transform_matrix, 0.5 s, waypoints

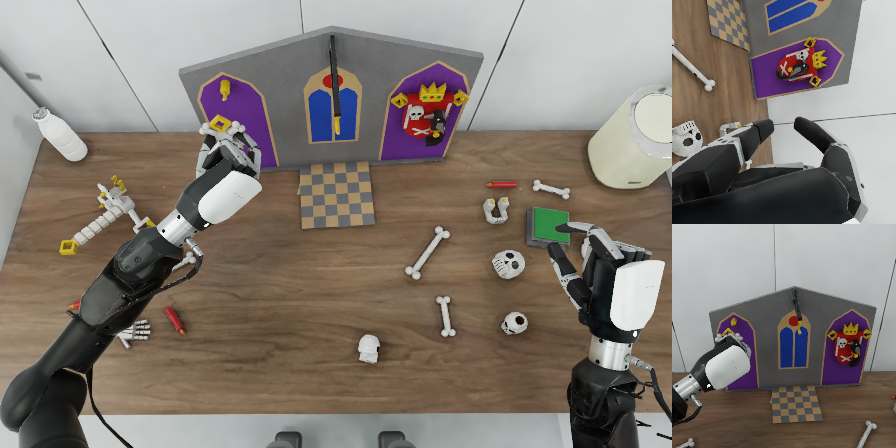R 395 -320 247, 83 41 -37, 45 -11 89, 18, tips -8 136 177, -5 175 171, -12 129 110, -34 125 105, -51 127 109. L 575 179 243, 96 26 -9, 26 -96 -2, 26, tips 53 132 170, 48 180 163, 41 131 105, 62 128 97, 78 128 96. Camera 149 0 849, 41 0 -91, -1 -100 0
right matrix: -0.321 0.449 0.834 0.395 0.907 -0.108 0.407 -0.320 0.273 0.887 -0.372 0.247; gripper: 0.018; thumb: -0.008 0.136 0.177; index: -0.005 0.175 0.171; middle: -0.012 0.129 0.110; ring: -0.034 0.125 0.105; little: -0.051 0.127 0.109
left matrix: 0.090 0.262 0.961 0.575 0.002 -0.965 0.263 0.179 0.996 -0.022 -0.087 0.243; gripper: 0.026; thumb: 0.053 0.132 0.170; index: 0.048 0.180 0.163; middle: 0.041 0.131 0.105; ring: 0.062 0.128 0.097; little: 0.078 0.128 0.096

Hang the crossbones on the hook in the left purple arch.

right gripper: 0.025
left matrix: 0.091 0.253 0.963 0.592 0.009 -0.967 0.253 0.176 0.996 -0.015 -0.091 0.244; gripper: 0.000
